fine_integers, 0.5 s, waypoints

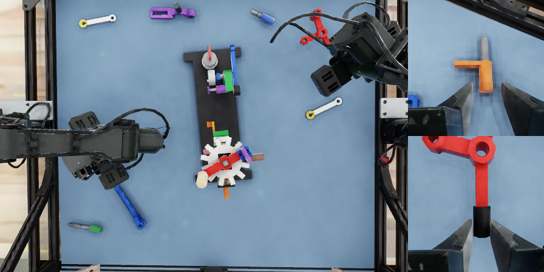R 177 -303 62, 36 6 -93, 58 -80 17, 16. L -63 314 27, -28 59 -76, 88 47 3, 28. Camera 4 2 697, -2 3 -100, 0 -100 -3
17718,-30272,6215,28701,9758,5713,1583,-6292,31414,2682,-12769,-21466,-5136,2834

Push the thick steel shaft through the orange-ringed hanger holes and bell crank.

17737,-30278,6195,28695,9758,5696,0,-6748,32523,1345,-12729,-21461,-5150,2916
